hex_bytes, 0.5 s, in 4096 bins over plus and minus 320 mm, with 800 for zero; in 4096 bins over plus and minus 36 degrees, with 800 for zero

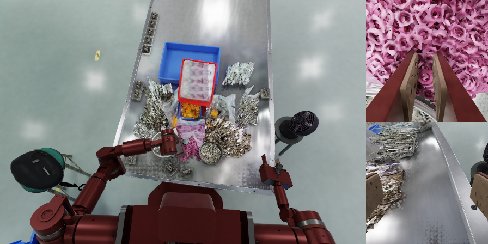R 440 1085 230, 6 41 91, 92 32 -21, 74. L -13 1141 311, 21 98 5, 29 -2 -96, 10. Camera 1167, -1 93 37, 100 1 0

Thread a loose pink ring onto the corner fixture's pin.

80080080080080080000780D7F577A8077FD803F6C
